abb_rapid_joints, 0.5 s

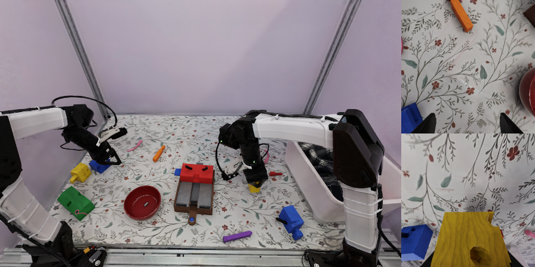R joints 47 116 93 -80 11 -46, 248 -176 91, 1 -28 -96, 100 7 -1, 60. L joints 6 94 67 -56 27 49, 321 351 110, 16 -44 -88, -74 -65 19, 70. Camera -172 9 649, 77 2 -64, 2 -100 -1
T_ROB_R: MoveAbsJ [47.2,116.0,93.1,-79.9,10.7,-46.2], vmax, fine, tool0;
T_ROB_R: g_MoveTo 60.0;
T_ROB_L: MoveAbsJ [5.7,94.1,67.4,-55.6,27.2,48.6], vmax, fine, tool0;
T_ROB_L: g_MoveTo 70.3;

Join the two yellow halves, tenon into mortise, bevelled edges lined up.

T_ROB_R: MoveAbsJ [47.5,115.4,93.8,-80.5,10.7,-45.8], vmax, fine, tool0;
T_ROB_R: g_MoveTo 19.2;
T_ROB_L: MoveAbsJ [12.7,98.1,75.6,-64.5,13.7,42.9], vmax, fine, tool0;
T_ROB_L: g_MoveTo 69.5;
